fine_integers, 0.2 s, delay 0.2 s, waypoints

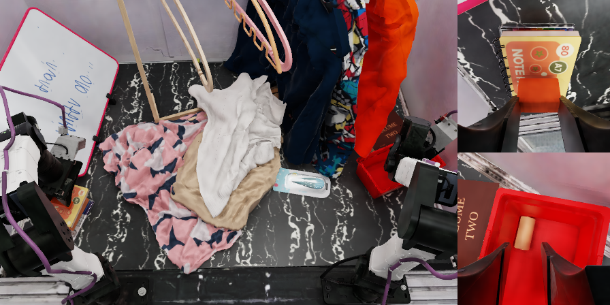R 343 -488 64, 55 -64 -54, -81 -58 -13, 35. L 215 437 92, 9 0 -100, -28 -96 -3, 41. Camera -173 8 957, 51 0 -86, -2 -100 -1
34335,-48810,6382,21798,-12177,12816,3503,21543,43669,9170,-30923,4376,-1402,4066

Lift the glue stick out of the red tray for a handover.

35525,-49429,4182,21668,-12249,13249,3468,21543,43669,8770,-30939,4251,-1064,3086
